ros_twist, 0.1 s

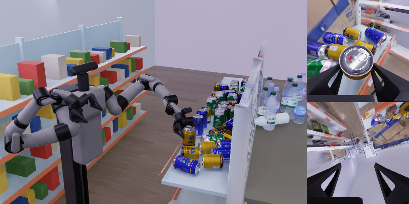R 319 -244 278, 93 4 -36, 8 95 30, 89. L 575 165 80, 70 -53 -48, -61 -79 -1, 65. Base. Camera 1212 -1172 795, -50 79 -34, 84 54 0

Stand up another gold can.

right_twist: {linear: {x: 0.000, y: 0.000, z: 0.000}, angular: {x: 0.00, y: 0.00, z: 0.00}}
right_gripper: {position: 0.089}
left_twist: {linear: {x: -0.022, y: 0.006, z: -0.088}, angular: {x: 0.04, y: 0.15, z: 0.01}}
left_gripper: {position: 0.052}
cmd_vel: {linear: {x: 0.000, y: 0.000}, angular: {z: 0.00}}
